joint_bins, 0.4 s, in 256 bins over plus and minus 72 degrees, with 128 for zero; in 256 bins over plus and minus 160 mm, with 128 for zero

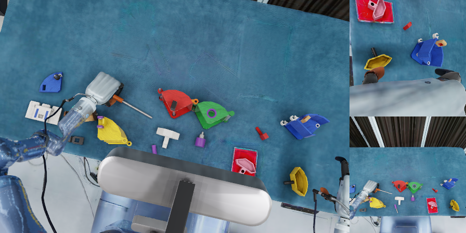R joints -5 -59 15 -101 -89 78 -5, 315 -429 208, 45 28 -85, 89 -4 46, 89, tips 0 81 132, -8 158 136, -13 79 74, -29 85 66, -47 88 59. L joints -40 -90 1 -63 70 48 5, 437 262 6, -9 -31 -95, 95 -32 1, 13, tips -3 104 108, 14 120 132, 23 76 91, 36 81 76, 55 87 71. Camera 216 -5 1103, 18 4 -98, 23 -97 0

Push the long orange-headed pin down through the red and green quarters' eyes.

128 128 128 128 128 128 128 242 128 128 128 128 128 128 128 128 128 128 128 128 128 128 128 125 140 126 110 123 128 138 0 128 128 128 128 128 128 128 128 128 128 128 128 128 128 128
